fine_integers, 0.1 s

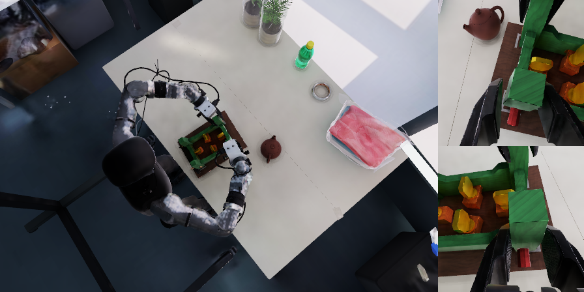R 330 -61 127, 31 78 -55, 95 -23 21, 27. L 343 40 142, 21 -79 -58, -97 -11 -21, 31. Camera 107 -282 1257, 15 21 -97, 79 -61 -1
32963,-6053,12692,-18319,-16170,-11693,2724,34321,3969,14219,17357,-17226,10892,3056

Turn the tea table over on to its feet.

32834,-5893,16394,-17638,-17496,-14001,0,33799,4022,17822,16629,-18014,13556,0
